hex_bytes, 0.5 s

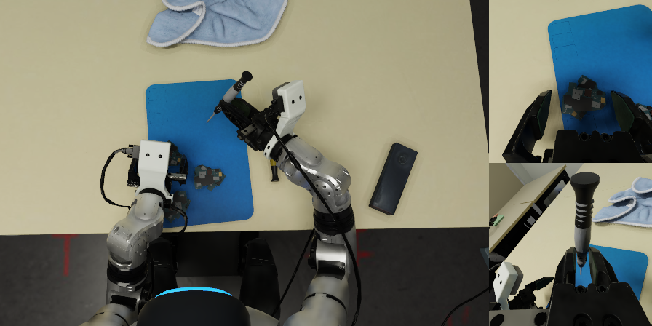R 35 683 229, -68 28 68, 71 47 52, 14. L -87 823 162, 7 65 76, 99 2 -11, 72. Camera 855, 9 98 18, 100 -9 0

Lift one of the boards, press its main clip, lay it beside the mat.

800800800800800800FFF8008047FC8058008001F7
